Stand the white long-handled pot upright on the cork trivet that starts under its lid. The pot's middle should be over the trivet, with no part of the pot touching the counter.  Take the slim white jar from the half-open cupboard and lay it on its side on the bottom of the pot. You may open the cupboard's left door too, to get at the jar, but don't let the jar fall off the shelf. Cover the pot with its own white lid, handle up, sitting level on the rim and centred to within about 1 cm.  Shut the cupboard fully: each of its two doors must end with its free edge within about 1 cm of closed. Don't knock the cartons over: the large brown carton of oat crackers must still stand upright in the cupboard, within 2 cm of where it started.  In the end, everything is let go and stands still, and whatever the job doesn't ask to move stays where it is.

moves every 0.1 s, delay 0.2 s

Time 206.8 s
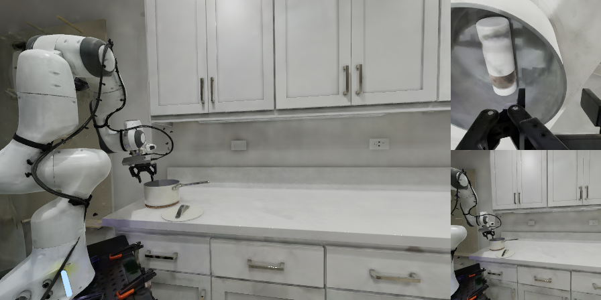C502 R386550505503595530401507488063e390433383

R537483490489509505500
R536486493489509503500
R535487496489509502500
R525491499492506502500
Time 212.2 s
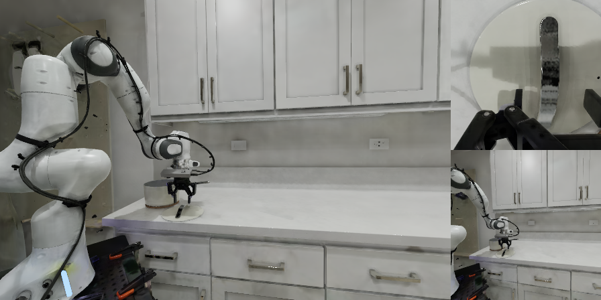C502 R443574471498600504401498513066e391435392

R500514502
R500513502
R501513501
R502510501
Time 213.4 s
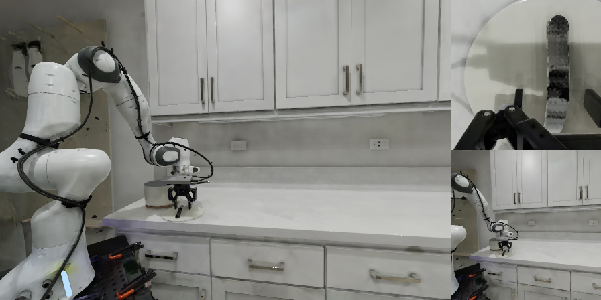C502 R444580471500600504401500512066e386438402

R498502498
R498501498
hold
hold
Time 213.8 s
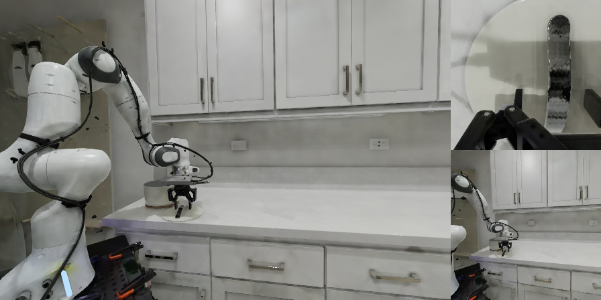C502 R444581471501600504401501512066e386438402

hold
hold
R499499501500500501460
R499499501500500501460
R499499501500500501460
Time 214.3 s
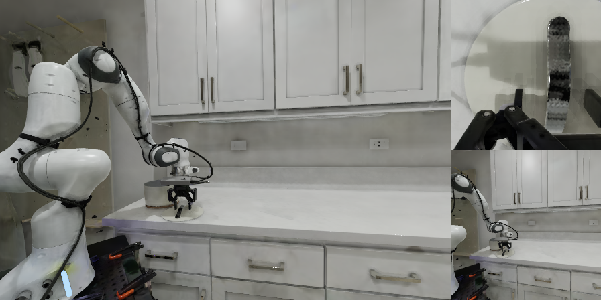C502 R444581471501600504401501512064e386438402

R499499500500500501460
R499499500500500501460
R499499501500500501468
R499499501500500501478
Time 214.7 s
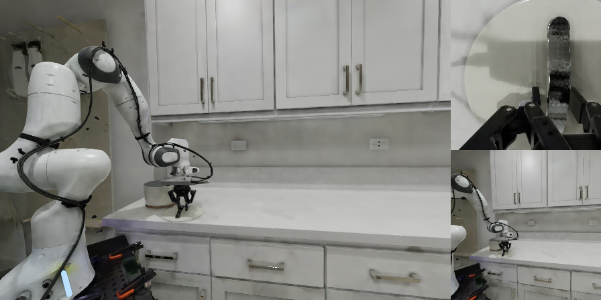C502 R444581471501600504401501512027e386438402

R499499500500500500479
R499499500500500500479
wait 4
R500477500
R500458499
R499457500
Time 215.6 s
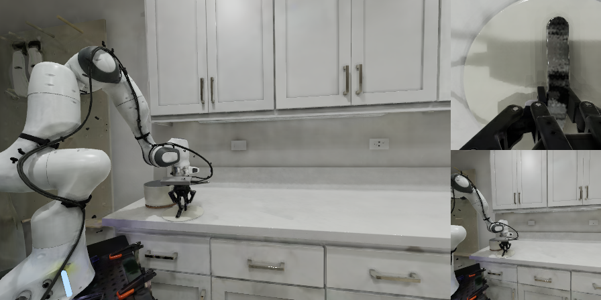C502 R444581471501600504401501512021e387437401

R497445502503502503490
R498436501504503504490
R501426501503503502490
R504419501503503501490
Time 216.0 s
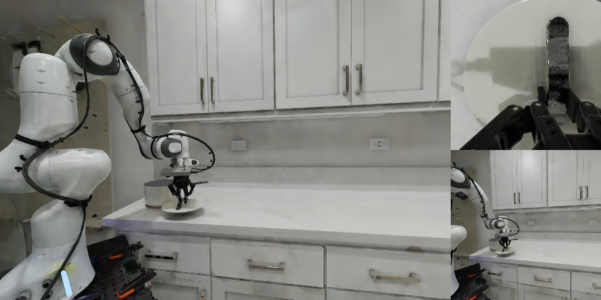C502 R444570470502600502400502509021e395435386

R495424512503503500490
R485433522502503499490
R476457530500503498490e493498501
R472478535498502496490e486494523
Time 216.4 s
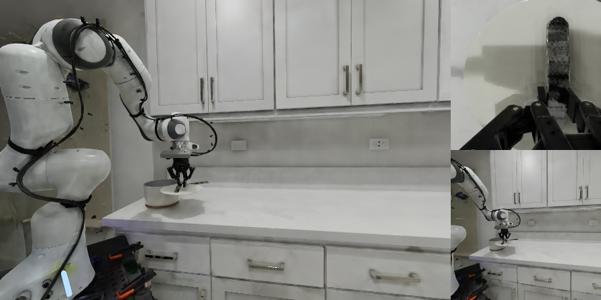C502 R442549471498600505401497510021e403436366

R471494537497503496490
R471502539496503497490
R472504543497504497490
R473503545498504497490
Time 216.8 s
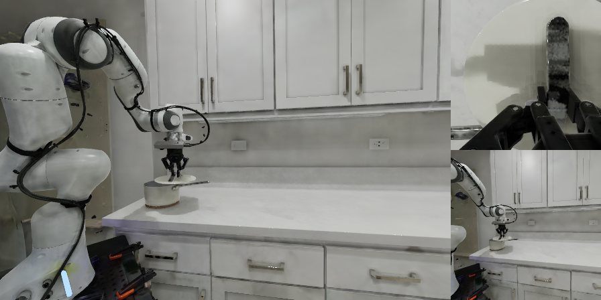C502 R432541479498600507400497509021e402436365

R473502547498504496490
R473502549499503496490
R473502549499503496490
R473503550500503496490
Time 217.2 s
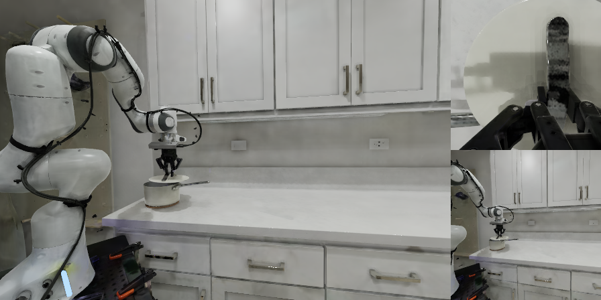C502 R422541488497600505400497509021e398434374

R474504549500504496490
R477504546500504496490
R483503539500504496490
R489509532500503496490
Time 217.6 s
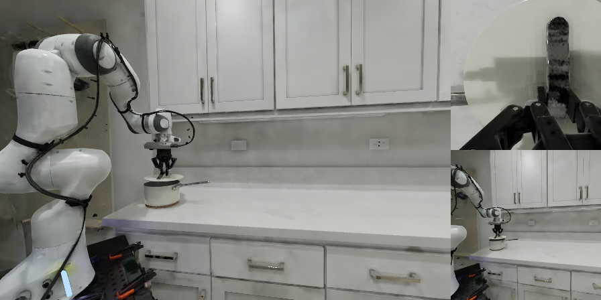C502 R412542498497600505400497509021e392434384

R493513527500503496490
R495515523500503497490
R496515521500503497490
R497513519501502497490
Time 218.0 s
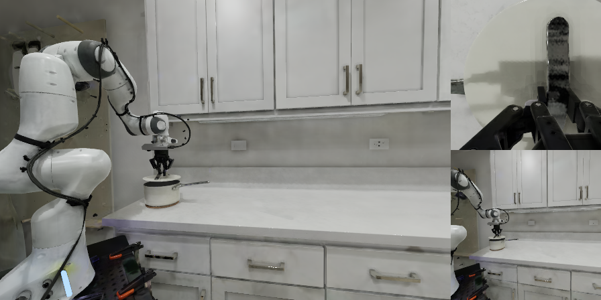C502 R407544504498600504401498510021e387434391

R498511518501501497490
R498509518
R497509517
R497509517
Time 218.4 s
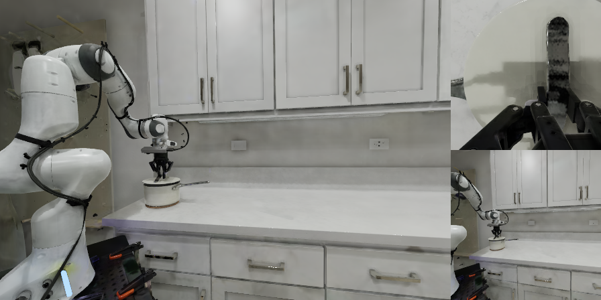C502 R406548506499600503401499512021e384435395

R498507516
R500505515
R501503514
R501502513
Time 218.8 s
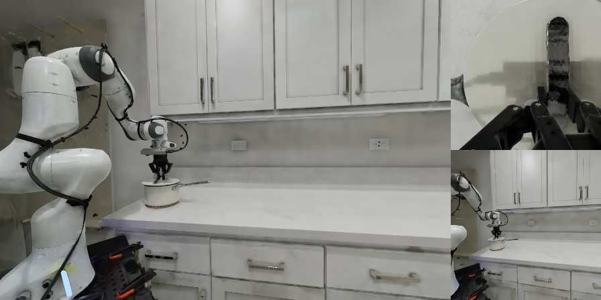C502 R405550507499600503401499512021e382436397

R501502513
R501501513
R501502511
R500502507
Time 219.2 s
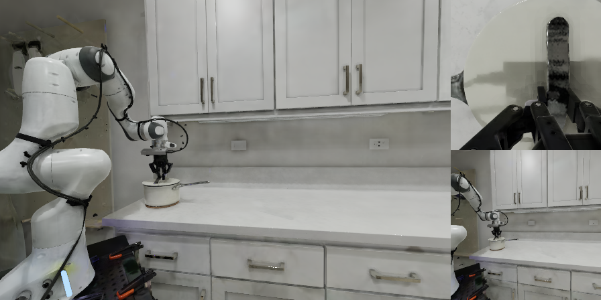C502 R405550508499600504401499512021e381436398

R500502504
hold
hold
R501498499
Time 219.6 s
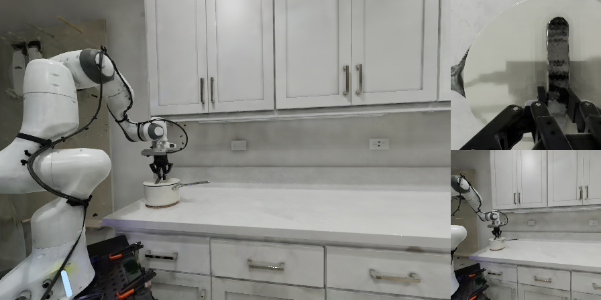C502 R404551511501600504401501512021e380437400

R501498498
R501498498
R501499498
R501499498
R500499498
R500499498
R499499498
R499499498
R499499498
R499500498
R499500497
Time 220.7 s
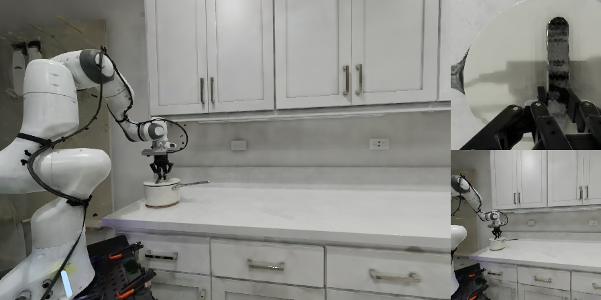C502 R405550511501600504401501512021e380437400

R499501497
R499501497
R499501498
hold
hold
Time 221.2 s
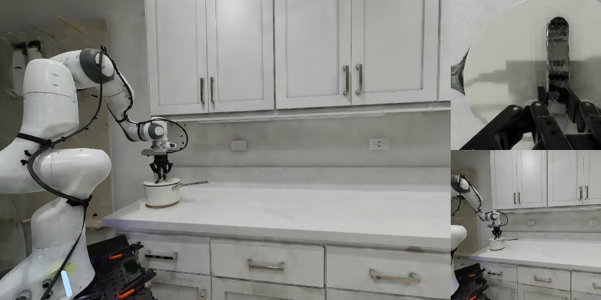C502 R405550511501600505401500512021e380437400

hold
R500501500
R500503500
R500504500
R500505500
R500504501500500500531
R500503502501500500531
R500502503501500500531
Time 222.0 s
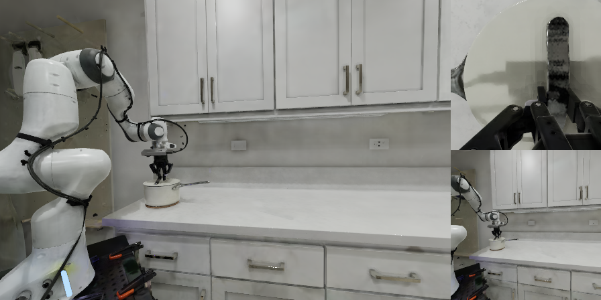C502 R405551510501600504401500512021e380437400

R500503503501500500522
R501505502500500500513
R501505502
R502506501
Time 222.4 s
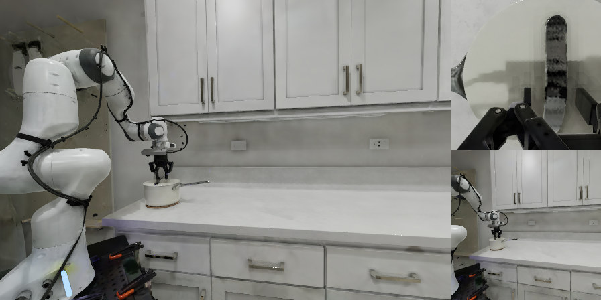C502 R404550510500600505401499512051e380437399

R502506501
R502505501
R502504501
R502502501
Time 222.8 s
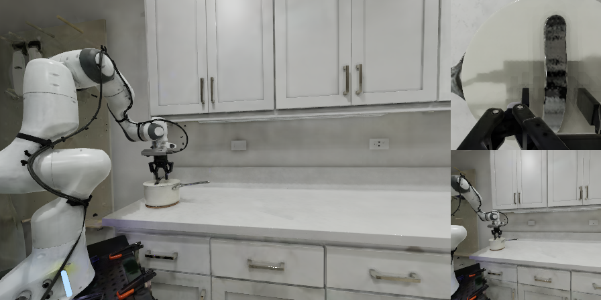C502 R404551510500600505401499512053e380437400

hold
hold
R499478500500500500517
R499458499500500500517
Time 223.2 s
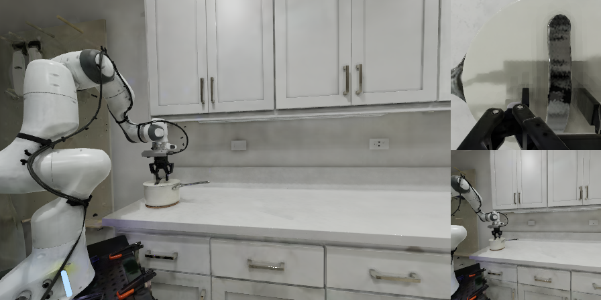C502 R405552510500600504401500512053e380437401

R498440497500500500514
R498428492
R498423489
R498424487498503499500
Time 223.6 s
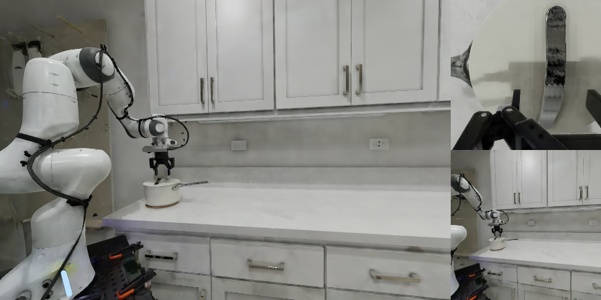C502 R405543512500600506401500510070e382436398

R498446488498503499500
R499468489498503498500
R500487490497503497500
R500496491496503497500
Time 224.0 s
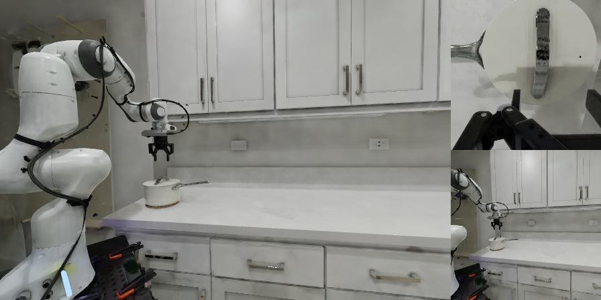C502 R404524511498600507401497510070e387434390

R500498492496503497500
R501497493497503497500
R501497495498502497500
R501496496
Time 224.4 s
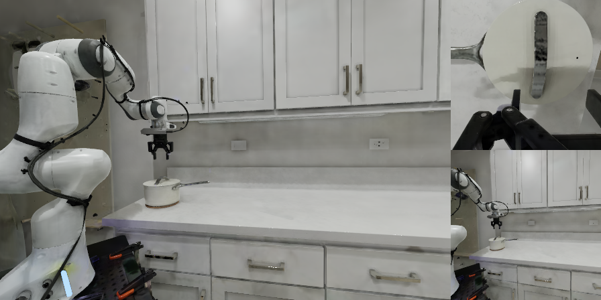C502 R404522510498600506401498510070e388434388

R501496497
R501497498
R501498499
hold
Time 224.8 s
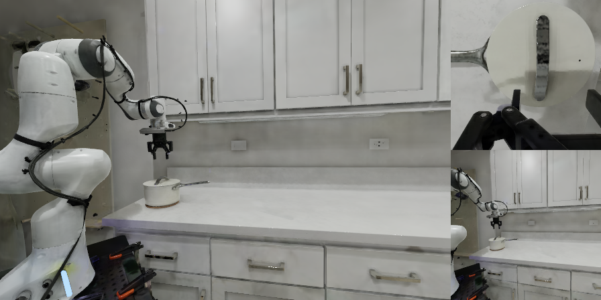C502 R404522509501600505401501512070e388434388

hold
hold
hold
hold
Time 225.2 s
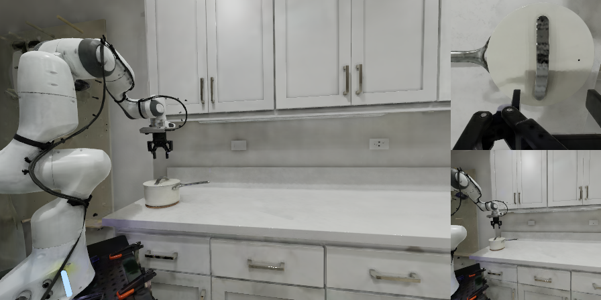C502 R404521509501600505401500512070e388434388

hold
hold
hold
hold
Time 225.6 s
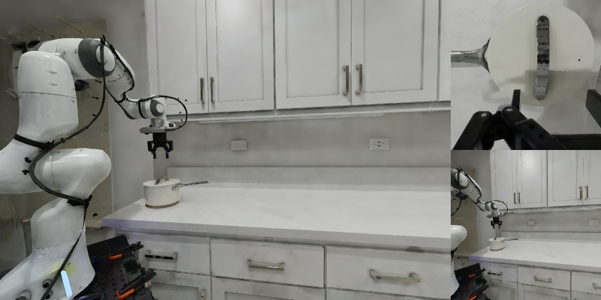C502 R405521509501600505401500512070e388434388

hold
hold
hold
hold
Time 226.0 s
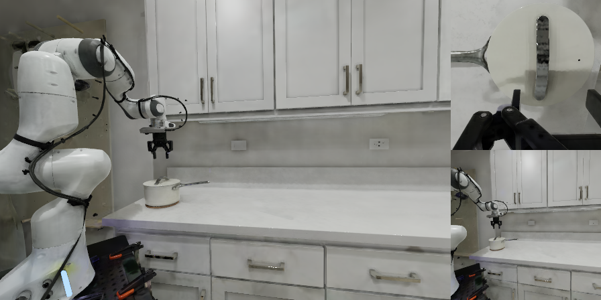C502 R405521509501600505401500512070e388434388

hold
hold
hold
hold
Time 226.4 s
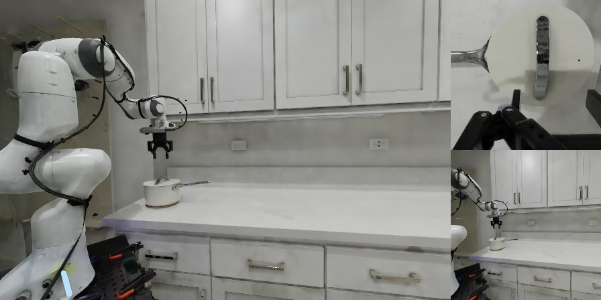C502 R405521509501600505401500512070e388434388

done
